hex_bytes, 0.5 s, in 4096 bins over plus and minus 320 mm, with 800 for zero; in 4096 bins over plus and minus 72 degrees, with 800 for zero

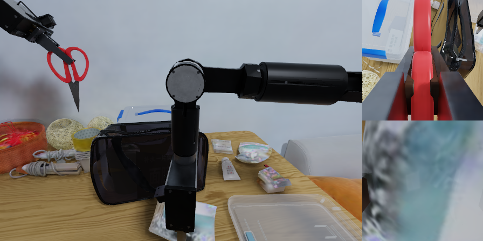R 8 339 246, 0 100 0, 10 0 99, 65. L -286 30 462, 69 72 11, 26 -11 -96, 6. Base. Camera 389, 0 39 92, 100 -1 0

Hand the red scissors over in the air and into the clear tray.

80680C82A8007FD7FAABE800800800800800800FFF800800800
